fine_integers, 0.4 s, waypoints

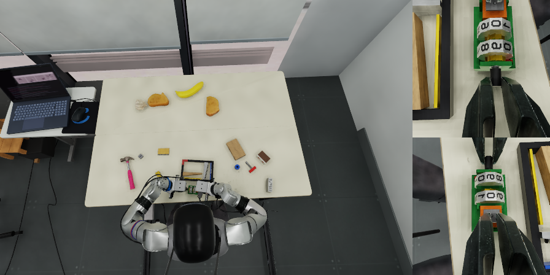R 182 -10 50, 12 66 -74, 98 -19 -1, 6. L 193 69 31, -10 -63 -77, -99 15 0, 9. Camera 68 -35 1104, 35 -2 -94, -7 -100 0
18166,-1009,4966,-19781,-16330,-7534,611,19272,6903,3074,16587,-19392,5974,944

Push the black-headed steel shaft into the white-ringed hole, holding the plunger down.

18182,-1005,4978,-19792,-16324,-7524,508,19142,6443,3107,16541,-19467,5975,0
